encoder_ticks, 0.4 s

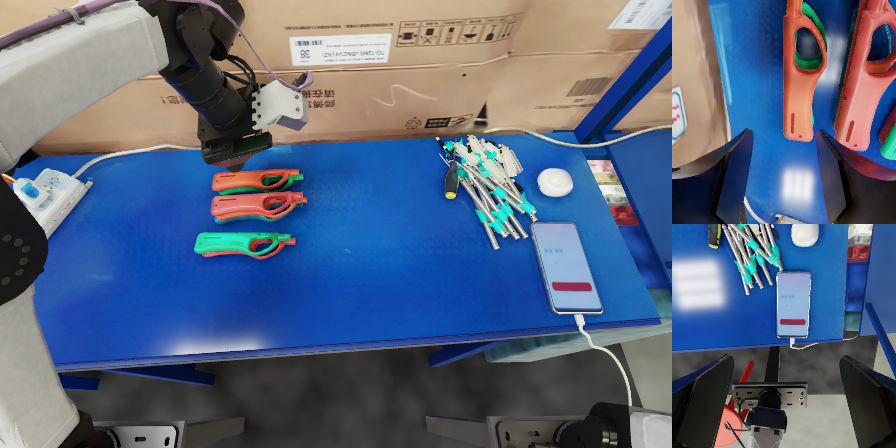R joints -11 85 111 -87 -5 -9, 274 -355 319, 49 -1 -87, -1 -100 1, 87. L joints -19 123 107 -62 12 66, 426 158 91, 12 -26 -96, -99 -8 -10, 51. Camera 58 5 557, 45 -1 -89, -1 -100 0
1927,3011,3315,1056,1996,1942,87,1833,3450,3267,1338,2186,2796,51

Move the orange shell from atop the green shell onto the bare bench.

1927,3011,3315,1056,1996,1942,87,1837,3459,3267,1330,2202,2802,51
